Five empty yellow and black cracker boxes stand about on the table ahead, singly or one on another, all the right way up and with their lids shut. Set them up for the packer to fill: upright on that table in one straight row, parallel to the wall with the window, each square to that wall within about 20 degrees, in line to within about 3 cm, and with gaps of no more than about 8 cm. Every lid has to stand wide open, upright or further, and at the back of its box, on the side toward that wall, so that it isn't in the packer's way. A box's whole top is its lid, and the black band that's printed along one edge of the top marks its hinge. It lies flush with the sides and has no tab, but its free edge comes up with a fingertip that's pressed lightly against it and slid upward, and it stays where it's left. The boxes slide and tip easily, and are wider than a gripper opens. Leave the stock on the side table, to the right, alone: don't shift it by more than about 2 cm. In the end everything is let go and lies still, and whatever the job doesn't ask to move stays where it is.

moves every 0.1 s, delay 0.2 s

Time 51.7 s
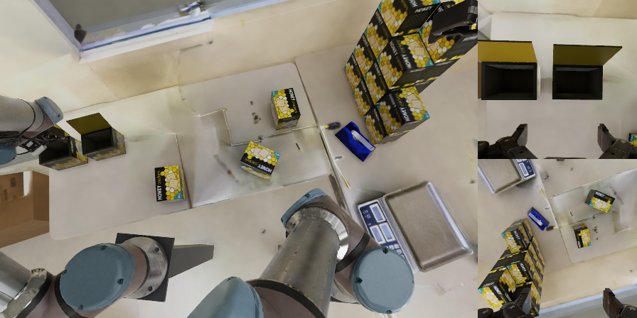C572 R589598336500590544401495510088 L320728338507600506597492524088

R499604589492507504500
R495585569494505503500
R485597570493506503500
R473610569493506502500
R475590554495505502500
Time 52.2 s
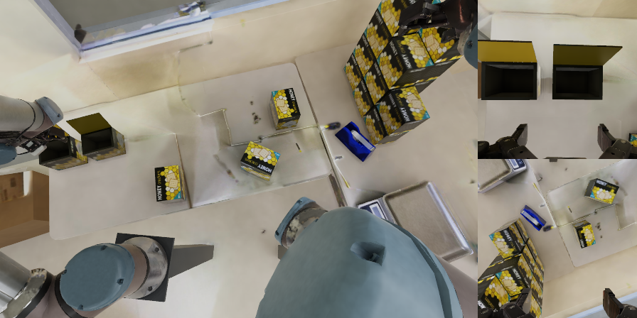C572 R592623359498593537402492516088 L320728338507600506597492524088

R463607555494506501500
R450623551494507501500
R457601539495506501500
R444618535495506500500
R456588523496505500500
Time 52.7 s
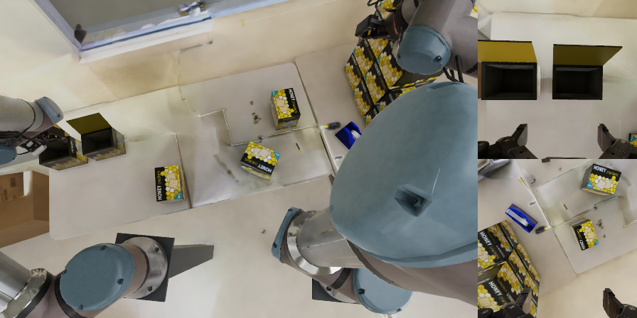C572 R585650376498595532403491522088 L320728338507600506597492524088

R444606518496505500500
R431623510495506499500
R442602505496505499500
R432616496496506499500
R426623484497507498500
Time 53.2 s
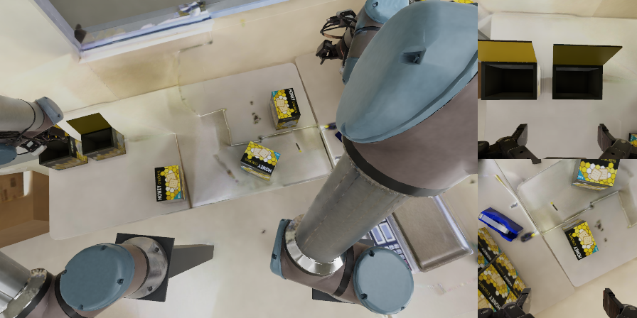C572 R567686385500596527405492529088 L320728338507600506597492524088

R440599484498506498500
R435606473498506498500
R434608462498506498500
R448585467498505498500
R447588458499505498500
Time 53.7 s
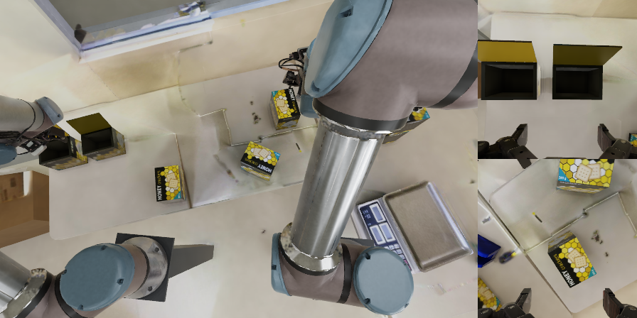C572 R547718382503597524407495535088 L320728338507600506597492524088

R449587451499505498500
R450587444499505498500
R454582441500505498500
R461572443500504498500
R470558451500504498500
